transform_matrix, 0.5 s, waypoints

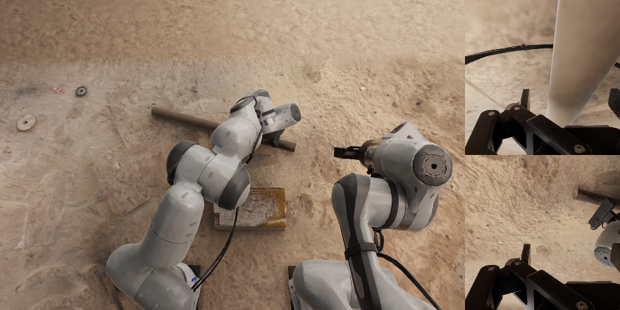R 349 -315 405, 48 -1 -87, 2 100 0, 87. L 615 20 24, 18 59 -79, -96 30 1, 88. Camera 0 10 1162, 41 3 -91, 1 -100 -3
right matrix: -0.874 0.022 0.485 0.349 0.021 1.000 -0.008 -0.315 -0.485 0.003 -0.875 0.405; gripper: 0.087
left matrix: -0.236 -0.955 0.178 0.615 -0.749 0.295 0.593 0.020 -0.619 0.006 -0.785 0.024; gripper: 0.088

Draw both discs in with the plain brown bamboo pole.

right gripper: 0.088
left matrix: -0.230 -0.957 0.175 0.617 -0.751 0.290 0.593 0.020 -0.619 0.005 -0.786 0.016; gripper: 0.048
